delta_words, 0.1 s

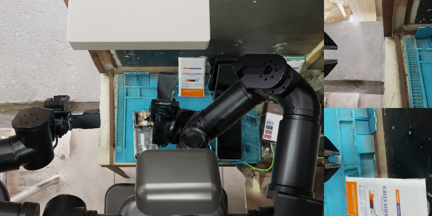R 12 1230 296, 5 85 52, 100 0 -9, 14. L -290 1194 283, 0 86 51, 0 51 -86, 16. Camera 1302, 0 98 22, 100 0 0

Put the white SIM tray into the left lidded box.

R left 33 down 3 away 17 tipaway 2 ccw 2 close 14 L right 0 tipaway 0 open 1
